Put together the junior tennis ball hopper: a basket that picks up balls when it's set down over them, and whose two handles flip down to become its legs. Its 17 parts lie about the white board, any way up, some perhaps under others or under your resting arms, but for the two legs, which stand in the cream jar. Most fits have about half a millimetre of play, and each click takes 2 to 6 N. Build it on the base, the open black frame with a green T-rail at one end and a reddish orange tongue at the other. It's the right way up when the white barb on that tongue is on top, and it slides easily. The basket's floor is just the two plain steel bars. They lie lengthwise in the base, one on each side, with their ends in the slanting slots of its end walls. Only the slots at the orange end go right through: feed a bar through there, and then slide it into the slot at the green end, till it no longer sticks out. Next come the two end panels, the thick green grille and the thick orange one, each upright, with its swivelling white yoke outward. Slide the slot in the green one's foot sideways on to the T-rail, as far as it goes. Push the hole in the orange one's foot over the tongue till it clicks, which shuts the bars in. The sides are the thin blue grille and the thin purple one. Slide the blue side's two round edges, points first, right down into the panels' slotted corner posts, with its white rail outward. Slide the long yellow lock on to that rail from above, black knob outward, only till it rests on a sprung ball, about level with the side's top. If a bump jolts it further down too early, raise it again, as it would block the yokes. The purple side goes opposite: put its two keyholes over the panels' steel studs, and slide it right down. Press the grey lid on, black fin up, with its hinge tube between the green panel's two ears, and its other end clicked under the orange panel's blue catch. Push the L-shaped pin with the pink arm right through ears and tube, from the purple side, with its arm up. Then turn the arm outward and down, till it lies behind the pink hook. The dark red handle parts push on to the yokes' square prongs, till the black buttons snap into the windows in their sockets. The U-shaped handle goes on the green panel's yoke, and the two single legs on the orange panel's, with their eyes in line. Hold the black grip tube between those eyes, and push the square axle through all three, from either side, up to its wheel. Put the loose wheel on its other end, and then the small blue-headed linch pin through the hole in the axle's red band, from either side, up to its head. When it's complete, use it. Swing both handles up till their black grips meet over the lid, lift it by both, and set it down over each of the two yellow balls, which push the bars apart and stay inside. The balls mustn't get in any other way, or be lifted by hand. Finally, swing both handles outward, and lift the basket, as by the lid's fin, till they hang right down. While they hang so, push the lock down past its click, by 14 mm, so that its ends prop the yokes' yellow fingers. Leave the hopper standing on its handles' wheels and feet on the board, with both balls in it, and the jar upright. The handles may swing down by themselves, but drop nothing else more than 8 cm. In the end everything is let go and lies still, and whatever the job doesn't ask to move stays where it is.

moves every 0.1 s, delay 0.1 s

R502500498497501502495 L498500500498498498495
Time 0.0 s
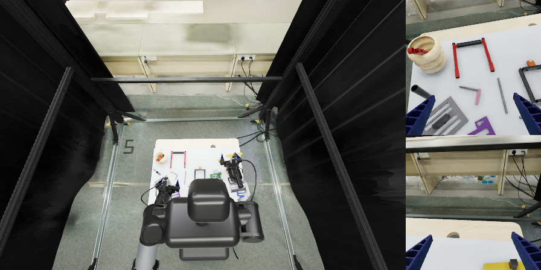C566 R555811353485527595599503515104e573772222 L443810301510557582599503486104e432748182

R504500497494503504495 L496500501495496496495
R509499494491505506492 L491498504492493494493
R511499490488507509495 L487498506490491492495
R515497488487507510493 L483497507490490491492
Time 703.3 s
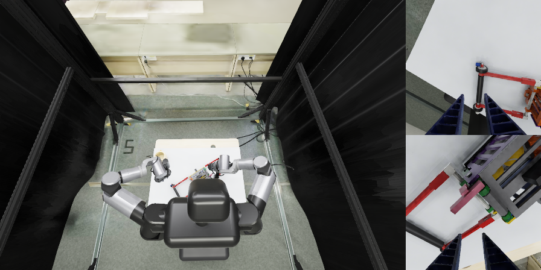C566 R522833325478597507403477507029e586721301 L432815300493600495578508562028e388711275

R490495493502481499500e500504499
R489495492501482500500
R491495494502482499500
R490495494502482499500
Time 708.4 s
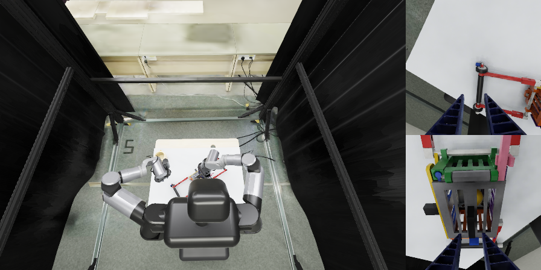C566 R499827309478597487555501417029e571724305 L432815300493600495578508562028e388711275

R498505499
R498506499
R499506499
R499505500
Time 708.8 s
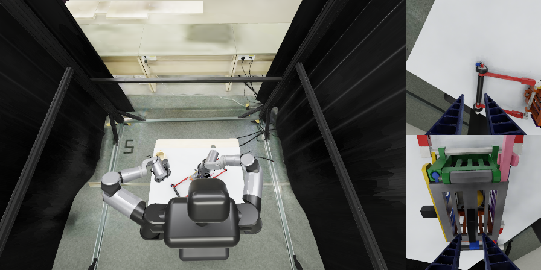C566 R498830309478596486555501417029e569726305 L432815300493600495578508562028e388711275

R499506499
R498506499
R499506499
R499506499
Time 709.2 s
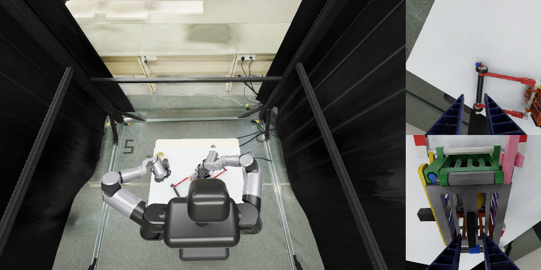C566 R497832309478596486555501417029e568727305 L432815300493600495578508562028e388711275

R499505499
R499503500
R499503500
R499502500
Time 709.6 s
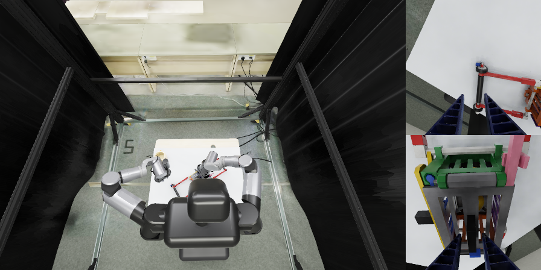C566 R497834309478596486555501417029e567729305 L432815300493600495578508562028e388711275

R500501499e503504498
Re504503498
hold
hold
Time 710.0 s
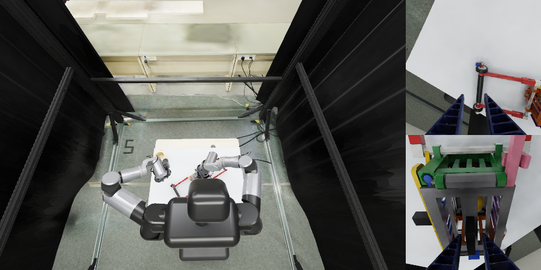C566 R497835308478596486556501417029e567730304 L432815300493600495578508562028e388711275

hold
R500499502
R500499502
R500499502
hold
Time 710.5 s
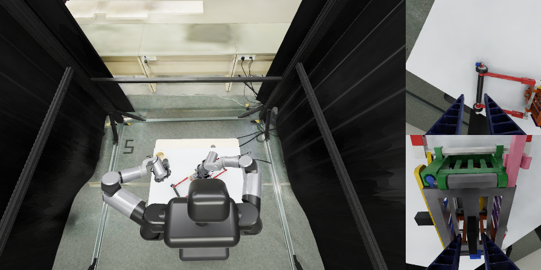C566 R497834309478596486555501417029e568730304 L432815300493600495578508562028e388711275

hold
hold
R500500500500500501472
R500500500500500501472
R500500499500500500485
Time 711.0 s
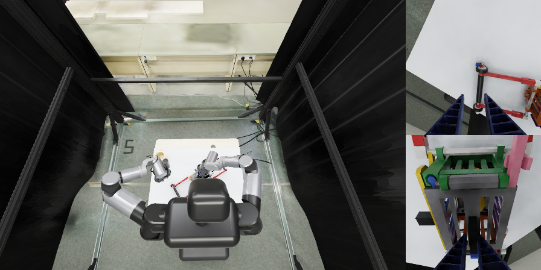C566 R497834309477596486555501417013e568730304 L432815300493600495578508562028e388711275

R500500499500500500491
R500500500500500500491
R500500500500500500491
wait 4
R500495500
R500490500
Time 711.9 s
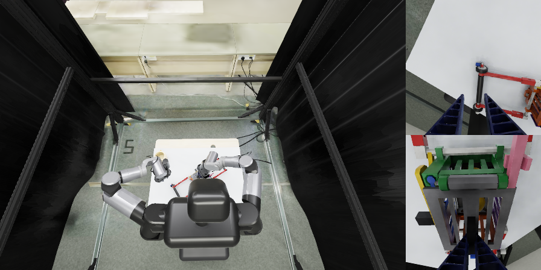C566 R497834309477596486555501417010e568729304 L432815300493600495578508562028e388711275

R500482501
R498476501
R497474501
R497474501
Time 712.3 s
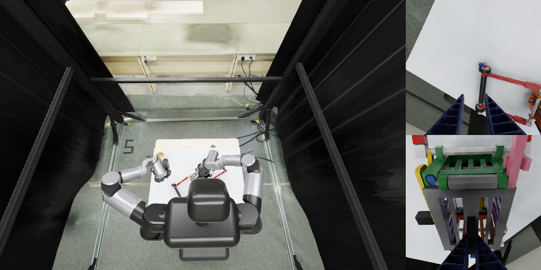C566 R498827309478596486555500416010e570725305 L432815300493600495578508562028e388711275

R497474501
R497473501
R497474501
R498475501
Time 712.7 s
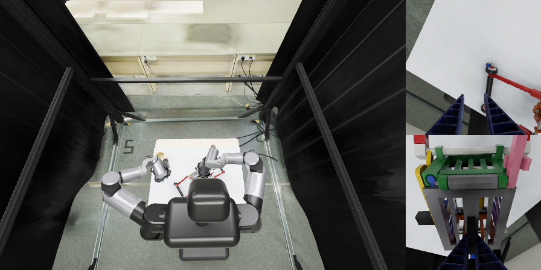C566 R498817309478596486555500416010e573719306 L432815300493600495578508562029e388711275

R498478501
R497480501
R497482501
R498483501
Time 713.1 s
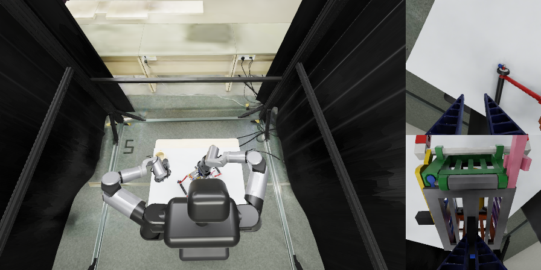C566 R498810309478596486555500417010e574714306 L432815300493600495578508562029e388711275

R498483501
R497483501
R498483503
R500484505
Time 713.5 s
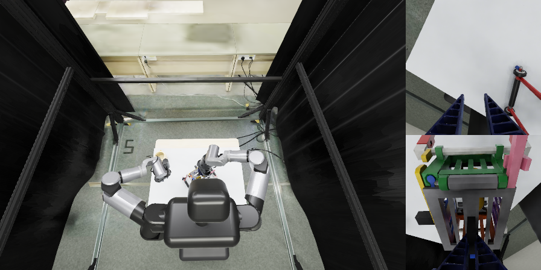C566 R498804309478596486555500417010e575711306 L432815300493600495578508562029e388711275

R501488507
R500492507500500501491
R500494508
R500495507499500501491
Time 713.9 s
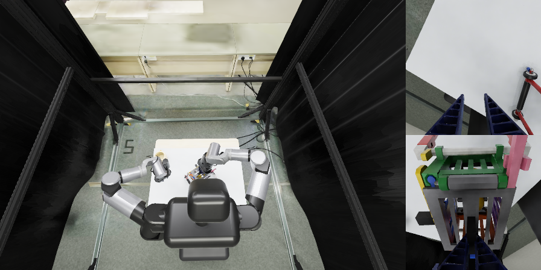C566 R499800311478596485555500417010e576709306 L432815300493600495578508562029e388711275

R499496504e502505499
R498498502e502505499
R497498500
R497498501
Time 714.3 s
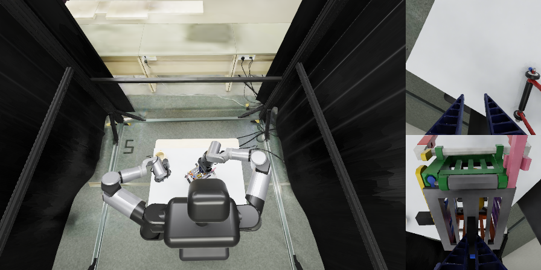C566 R499800312477596484555499417010e577710306 L432815300493600495578508562029e388711275

R497498501
R497498501
R497498500
R497498500
R498499500
R498499501
R498499500 L506497503498498497495
L513495505496496495495
L522491513496495493494
L529488515495494491494
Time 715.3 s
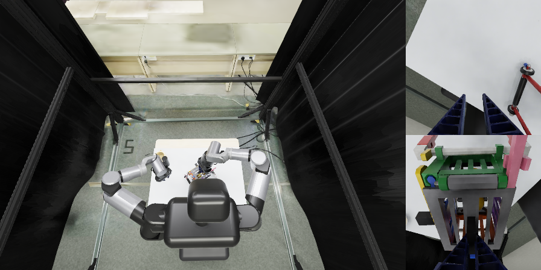C566 R499799312477596484555499417010e576710306 L435814301499600490576507565024e389711277

L528487516495494492495
L527487516495495494494
L529487517496495494494
L531487517496495494495
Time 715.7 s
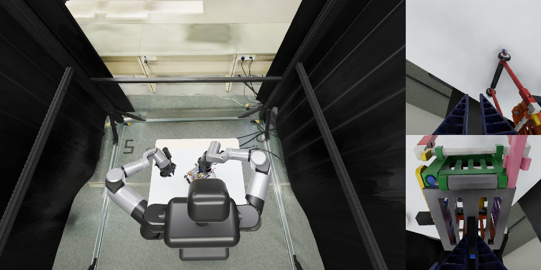C566 R498799312477596484555500417010e576710306 L447809307511598483571504570016e393712282

L520491511498497496500
L520491511498497496495
L527488513496496495500
L532486517496496494500
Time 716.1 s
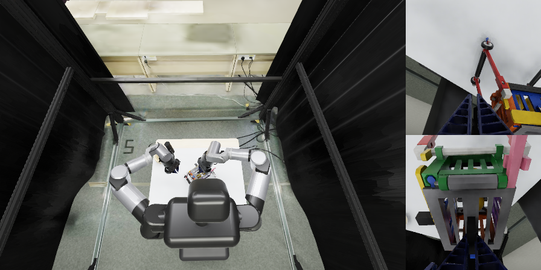C566 R498799312477596484555500417010e576710306 L457805312519596479567502574008e398714286

L520491511498498496500
L519491511498497496495
L527488512496496495495
L532486516496496494500
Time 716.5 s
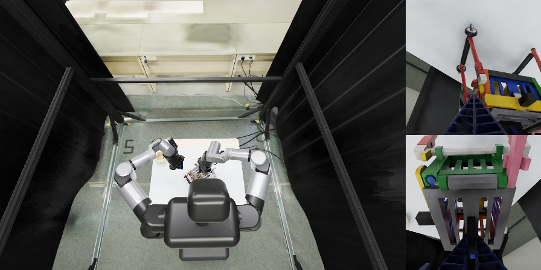C566 R498799312477596484555500417010e576710306 L467800317527593476564501577000e403716291

L520491511497497496500
L520491511496496495500
L527488513495495493507
L530486515495494492500
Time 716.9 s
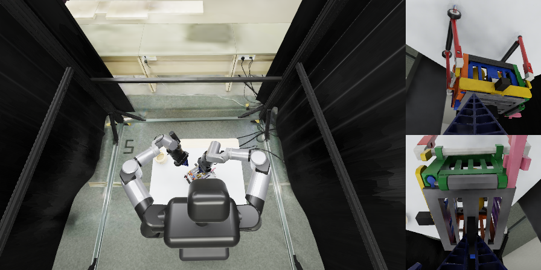C566 R498799312477596484555500417010e576710306 L477796322536589472559501581000e409718295

L516492509497496496500
L515498506497497496500
L519499505495496494500
L514500503496496495500
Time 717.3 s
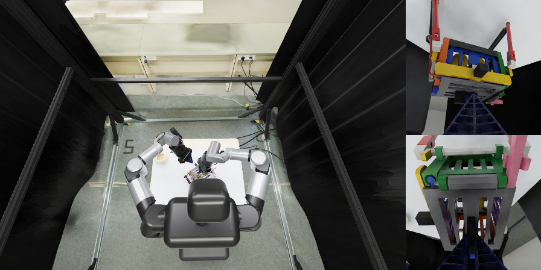C566 R498799312477596484555500417010e576710306 L484793326544585471555501584000e414720297

L507506499
L508509496
L507510495
L505508496
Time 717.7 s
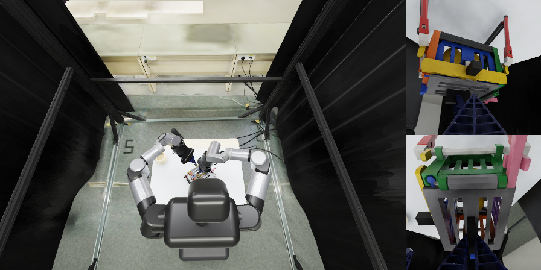C566 R498799312477596484555500417010e576710306 L489795326549582470552501586000e416724298

L504507497
L504506497
L503506497
L503505497
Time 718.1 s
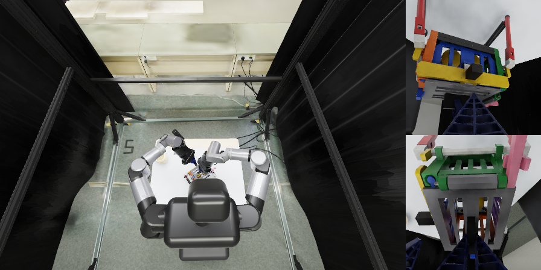C566 R498799312477596484555500417010e576710306 L491798325549582470552501586000e417725298

L503505497
L503505498
L502504498
L501502499
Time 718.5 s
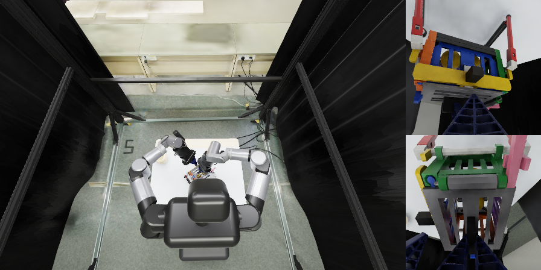C566 R498799312477596484555500417010e576710306 L492799324549582469552501585000e417726298

hold
hold
L500503499
L499505499
L500506499
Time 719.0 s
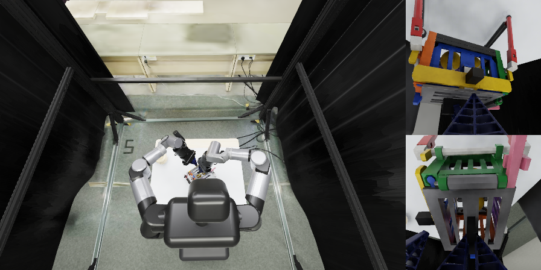C566 R498799312477596484555500417010e576710306 L492800324549582470552501586000e418726298

L500506500
L500506500
L499505500
L499505500
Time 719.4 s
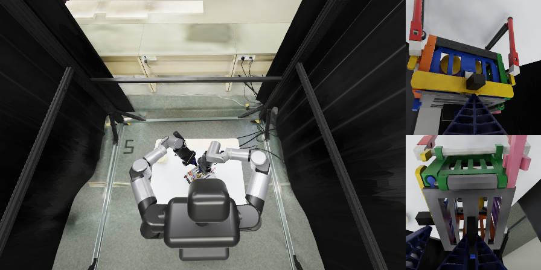C566 R498799312477596484555500417010e576710306 L492802324549582469552501585000e418727297

L500505500
L500505500
L500505501
L499506500
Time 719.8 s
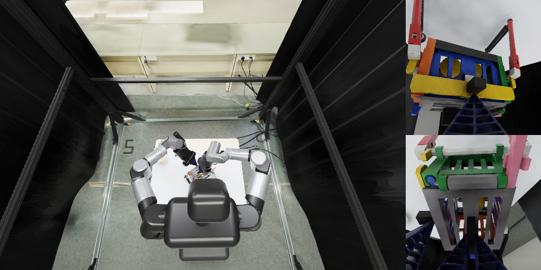C566 R498799312477596484555500417010e576710306 L492804324549582469552501585000e418728297

L499505500
L500505500
L500505501
L500505501
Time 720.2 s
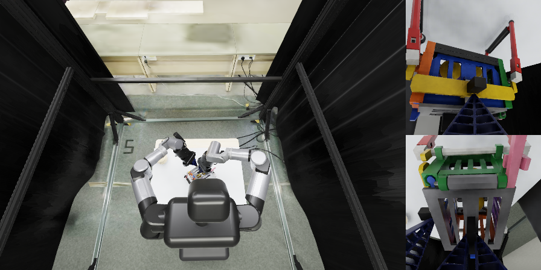C566 R498799312477596484555500417010e576710306 L492806324549582469552501585000e419729297

L500505500
L500505500
L499505500
L499506500
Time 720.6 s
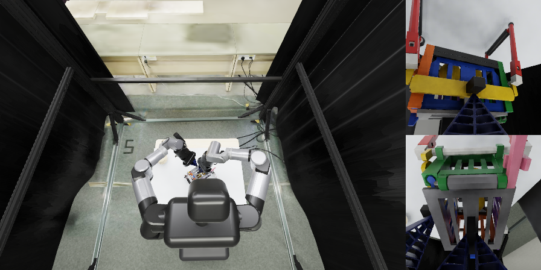C566 R498799312477596484555500417010e576710306 L492807324549582469552501585000e419730297

L498506500
L498506501
L500500500
L500500500500500500500
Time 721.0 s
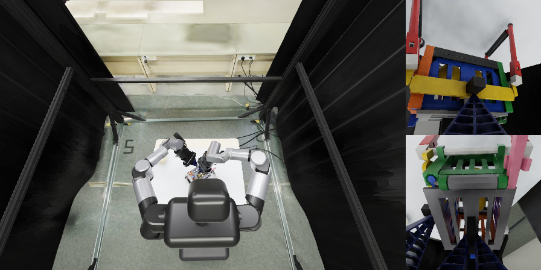C566 R499800312477596484555499417010e576710306 L492808324549581469552501585000e420731297

hold
hold
hold
hold
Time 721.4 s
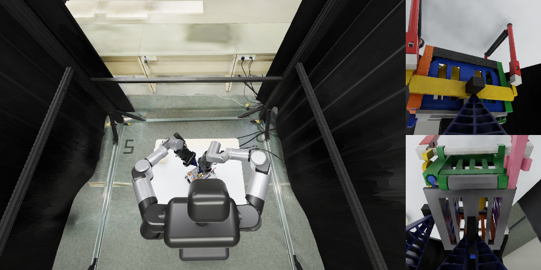C566 R499799312477596484555500417010e576710306 L492807324549581469552501585000e420730297

L496492502
L492483504
L491477507
R503502500 L492476507
R503502500 L496486504
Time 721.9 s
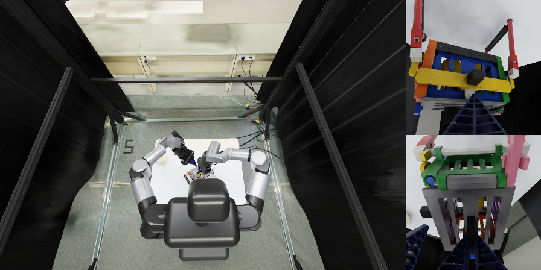C566 R498799312476596484555500417010e576710306 L489803325549582469552501585000e418728297

R502501500 L500494502
R502501500 L501498500
R502501500
R502501500
R502501500
R502501500
hold
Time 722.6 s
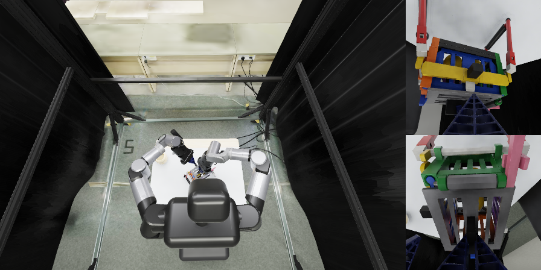C566 R498799312477596484555500417010e577710306 L488799326549582469552501585000e417726297

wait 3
R500501500 L499498500
L498496501
R500501500 L497495502
R500502500 L496496503
R499502500 L496496503
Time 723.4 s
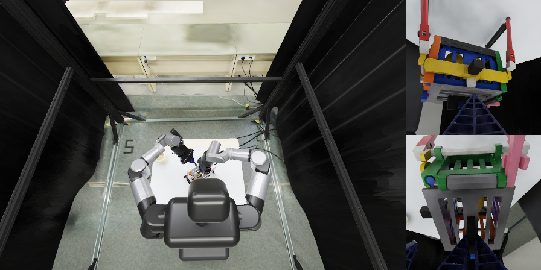C566 R499799312477596484555500417010e577710306 L488798326549581469553501585000e417725297

R499502499 L496495503
R499502499 L496495503
R499502499e502507499 L496496503
R499502499e503508499 L496496502
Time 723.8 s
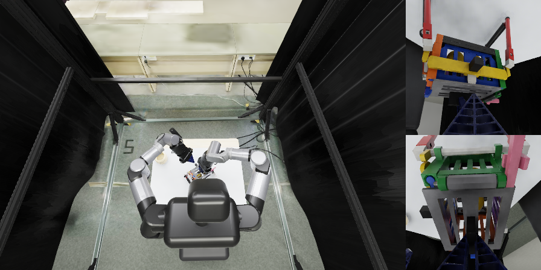C566 R499800312477596485555500417010e577711306 L487796327549581469553501585000e416724297

R498501498 L496495502
R498501499 L497496502
R498501499 L498496502
R498502499 L497496502
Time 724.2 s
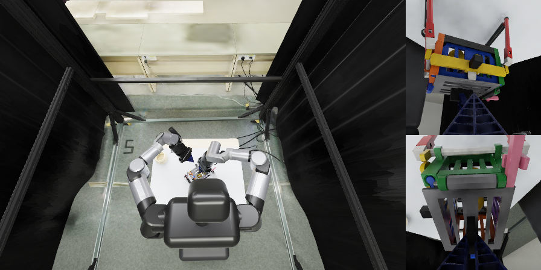C566 R499800312477596484555500417010e577712306 L486794328549581469553501585000e416724297

R498502500 L496496503
R499503499501500501491 L496496503
R499503499 L496495503
R500503498 L496495503
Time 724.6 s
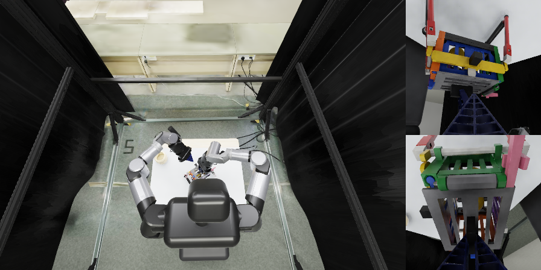C566 R498801312476596485555501417010e577713306 L485792328549581469553501585000e416723298

R499503499 L496496503
R499503499 L496496502
R499503499e501508499 L496495502
R499503499e501509498 L496495503
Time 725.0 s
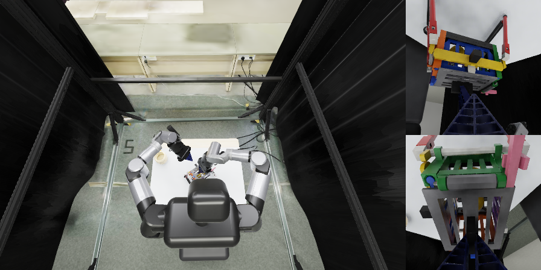C566 R498801312476596485555501417010e577713306 L484791329549581469553501585000e415722298

R498501499 L497497502
R498501500 L497497502
L497496502
R498501499 L497495503
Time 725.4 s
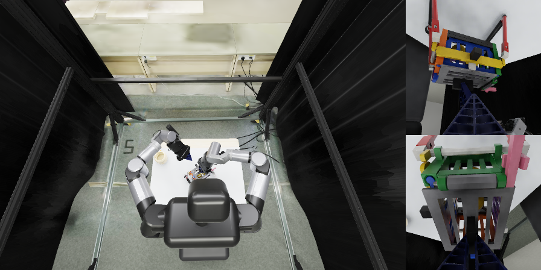C566 R499802312476596485555501417010e578715305 L483789329549581469553501585000e415721298

R498501499 L496495503
R498502499 L496495503
R498502499 L496496503
R499502499 L496496503
